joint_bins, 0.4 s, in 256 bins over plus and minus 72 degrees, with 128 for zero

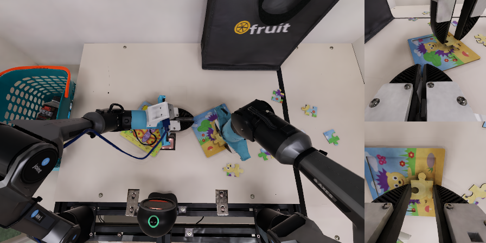R joints 26 93 -53 -2 52 94, 250 -160 25, 5 0 -100, -89 -44 -5, 37. L joints -23 121 -51 74 -57 -25, 311 -46 20, 12 -91 -39, -99 -12 -2, 4. Camera 143 -26 585, 28 1 -96, 1 -100 -1

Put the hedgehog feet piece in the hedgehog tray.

129 128 130 128 126 129 90 128 128 128 128 128 128 9
